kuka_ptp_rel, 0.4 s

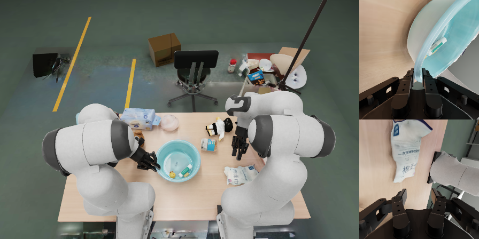R joints -6 8 0 -137 5 97 30, 286 -256 139, -73 17 -67, -69 -19 70, 50. L joints 8 -3 5 -166 -46 118 -9, 214 162 93, -30 -72 -62, 38 -69 62, 15. Camera -163 33 1147, 55 2 -84, 5 -100 1

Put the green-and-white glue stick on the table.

R: PTP_REL {A1 5.13, A2 -8.66, A3 5.03, A4 -5.52, A5 1.53, A6 4.16, A7 1.30}
R: GRIP(35.2)
L: GRIP(0.1)
